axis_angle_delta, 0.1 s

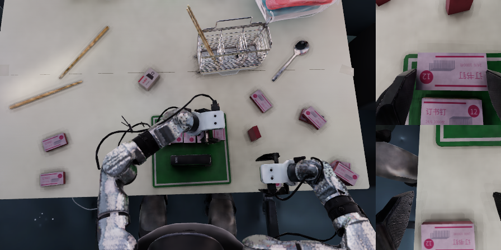R 171 -212 55, -2 57 -82, 100 4 1, 79. L 310 -90 47, 1 -71 -71, -100 -2 1, 68. Camera 149 7 863, 21 -1 -98, -1 -100 1

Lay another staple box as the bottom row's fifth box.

right position: 0.0 -2.8 1.0; rotation: -0.03 0.40 0.92 1.1; gripper: 7.9
left position: -0.4 0.2 -1.0; rotation: -0.77 -0.46 -0.44 0.6; gripper: 5.5
